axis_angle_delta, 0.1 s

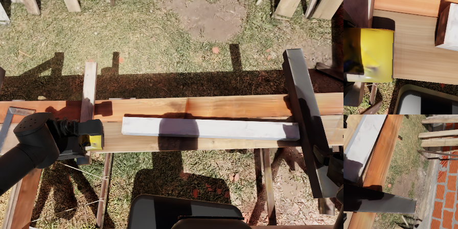R 358 -433 193, 75 30 -59, 37 -93 -1, 105. L 400 389 35, 4 -12 -99, -99 -10 -3, 72. Camera 159 60 1014, 33 -1 -94, -2 -100 0

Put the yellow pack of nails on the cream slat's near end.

left position: -0.1 -0.1 -0.1; gripper: 9.6
